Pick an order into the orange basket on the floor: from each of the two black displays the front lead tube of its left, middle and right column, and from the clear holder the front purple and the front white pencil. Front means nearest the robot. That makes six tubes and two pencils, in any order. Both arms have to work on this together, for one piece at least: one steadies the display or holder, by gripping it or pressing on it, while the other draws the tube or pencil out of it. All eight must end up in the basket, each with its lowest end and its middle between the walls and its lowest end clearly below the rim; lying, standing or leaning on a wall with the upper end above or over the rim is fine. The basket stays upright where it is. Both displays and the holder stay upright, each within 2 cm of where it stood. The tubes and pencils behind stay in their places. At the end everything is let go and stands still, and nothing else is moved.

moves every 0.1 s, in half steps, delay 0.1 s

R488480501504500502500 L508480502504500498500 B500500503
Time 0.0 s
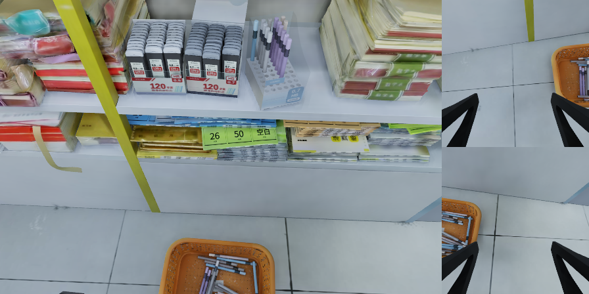C556 R562680266516563575598478497090e547630148 L425682271492566574598520493089e428630153

R474460503506500504500 L520458503508502498500
R456426506512498505500 L532428504512504495500
R438412505516496507500 L538410502514504495500
R430408505516496509500e465516484 L540400502518504493500e517512481
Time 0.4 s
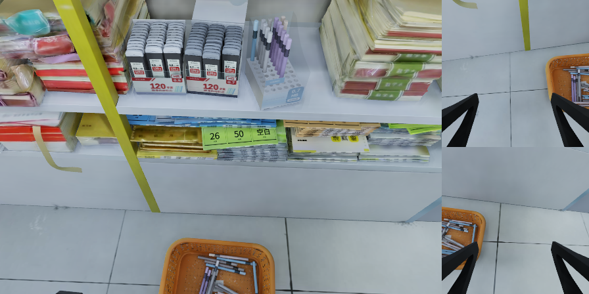C556 R557669268515558580598480497090e546631146 L430672272495561579598517493089e429631151

R434410503514498509500e457516490 L540404502516502493500e523512485
R430406505516496509500 L548412500514504491500
R430404505518496509500 L544404504518504493500
R438406505516498507500 L542400504518504493500
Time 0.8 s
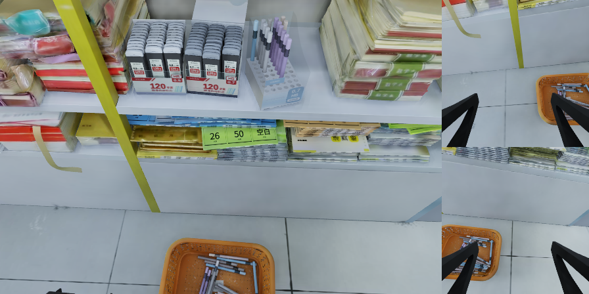C556 R542650269509549587599485498090e540633145 L437652272499551586599513493089e432633149

R438406505516498507500e452504510 L546406500516504491500
R438402507516498507500e447504513 L546402502516504491500e530504509
R432398507519496511500 L546398504518502493500e535502514
R434402505517496511500 L548396506518504491500
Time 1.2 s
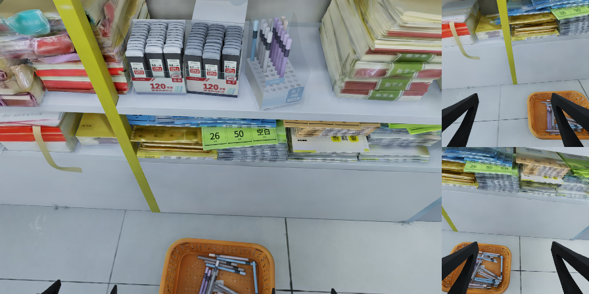C556 R530631270506539592599489498090e533633147 L445633272503541591599508493089e435633150

R442400505516498509500 L544398504518504493500
R442390509518498507500 L540390506520502493500
R440392509518498507500e443486529 L546394504518504493500
R440394507518498507500e435484527 L542394504518502493500
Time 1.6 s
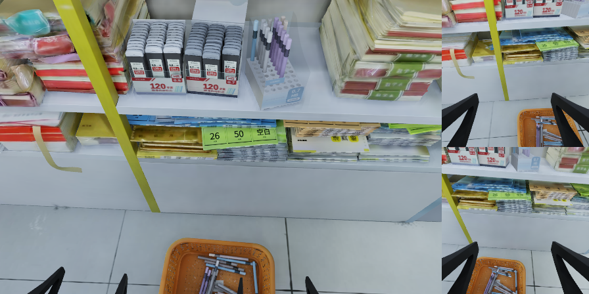C556 R517613271501529596600494500090e527632151 L454613273508530595600503491089e441632154

R436394507519496511500 L542392504520502493500e544486534
R454426504512496509500 L532418502514502495500e539490524
R478446503508500506500 L524444501510504496500
R492476500e474494503 L512474499
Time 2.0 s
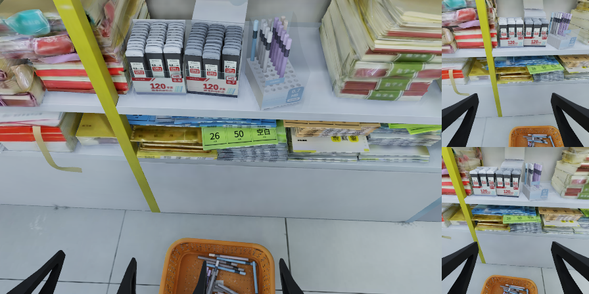C556 R505595272497518598600499503090e518629156 L461596274510519598599499490089e447630159

R496492500e478498499 L506488500
L506494500
R498504500 L506494500
R498504500 L506494500
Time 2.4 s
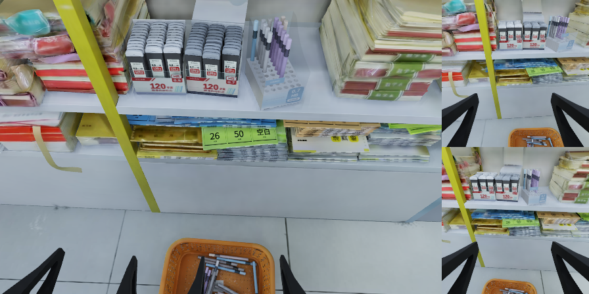C556 R505592272499516599600499501090e515628157 L461594274510518598599499490089e447630160

R498504500 L506494500
L502496500
L502496500
hold
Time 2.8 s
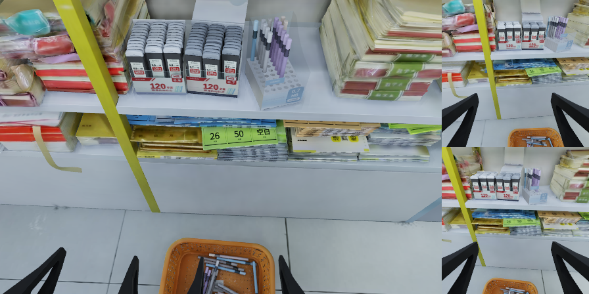C556 R505592272498517599600499502090e515628157 L462594274511518598599500489089e447630160

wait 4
B505500500
B510500500
B514500500
B517500500
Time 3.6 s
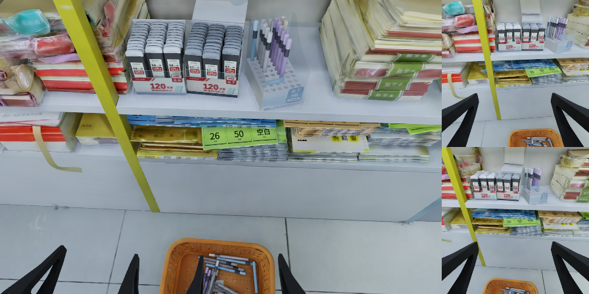C556 R505593273498517599600499502090e515628158 L462594275511518598599500489089e447630161

B518500500
B519500500
B519500500
B519500500
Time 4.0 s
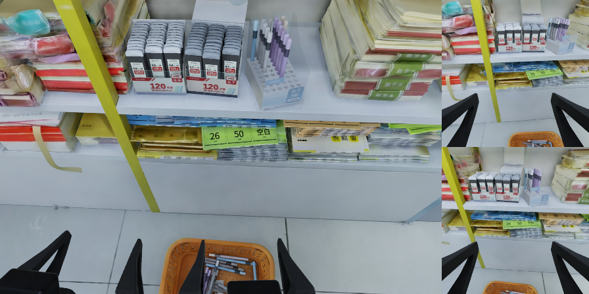C556 R505593278498517599600499502090e515628163 L462594280511518598599500489089e448630165

B519500500
B519500500
B519500500
B519500500
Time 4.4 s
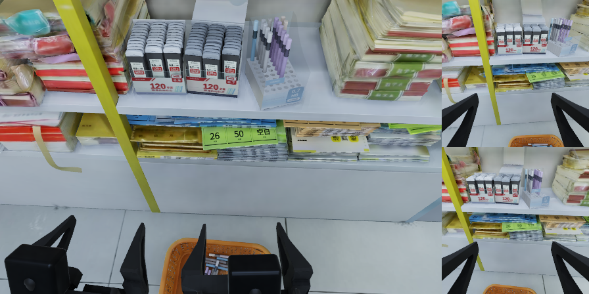C556 R505593283498517599600499502090e516628168 L463594285511518598599500489089e448630170

B519500500
B518500500
B518500500
B518500500
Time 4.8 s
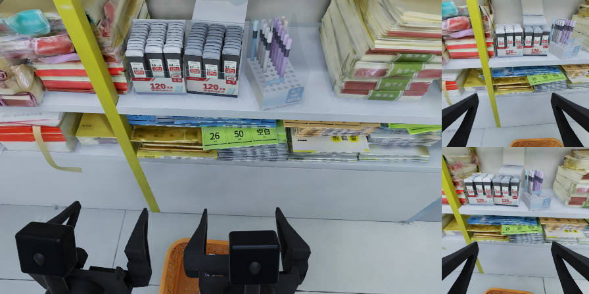C556 R506593288498517599600499502090e516628173 L463594290511518598599500489089e448630175

B519500500
B519500500
B519500500
B519500500
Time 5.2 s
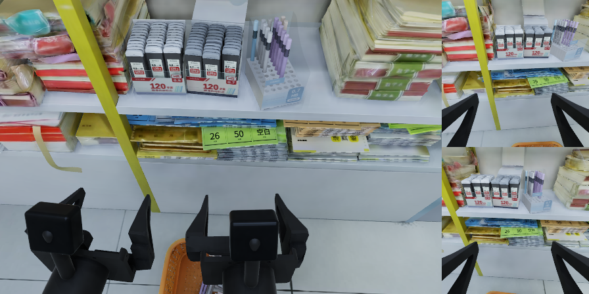C556 R506593293498517599600499502090e516628178 L463594295511518598599500489089e448630180

B519500500
B519500500
B519500500
B519500500
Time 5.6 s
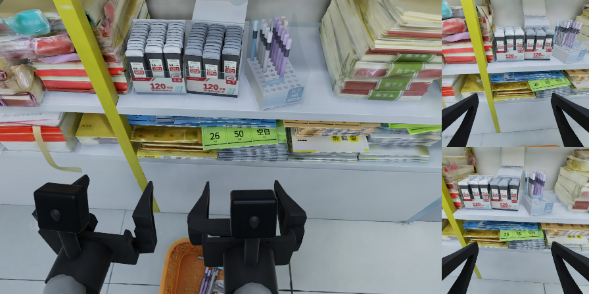C556 R506593298498517599600499502090e516628183 L463594300511518598599500489089e449630185

B519500500
B519500500
B518500500
B518500500
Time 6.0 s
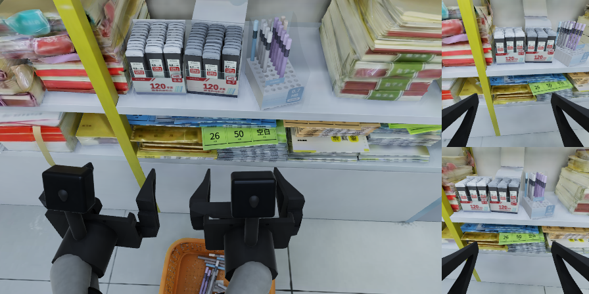C556 R506593303498517599600499502090e517628188 L464594305511518598599500489089e449630190

B518500500
B519501500
B519501500
B519500500
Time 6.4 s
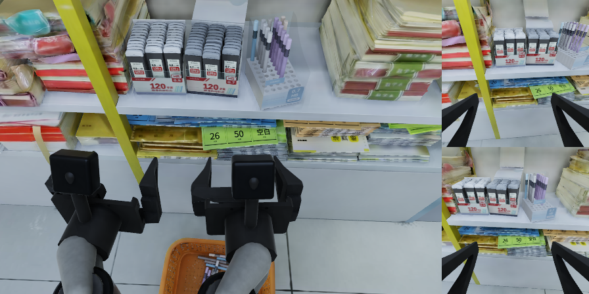C556 R507593308498517599600499502090e517628192 L464594309511518598599500489089e449630195

B519500500
B519500500
B519500500
B519500500
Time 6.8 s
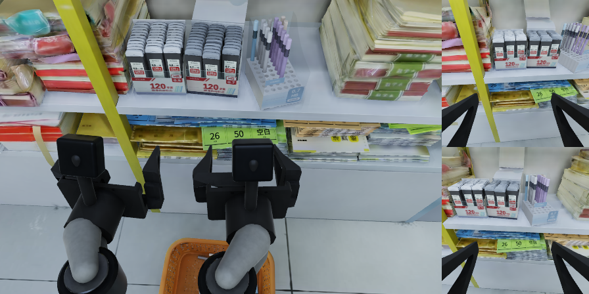C556 R507593313498517599600499502090e517628197 L464594315511518598599500489089e449630200

B519501500
B519501500
B518501500
B518500500
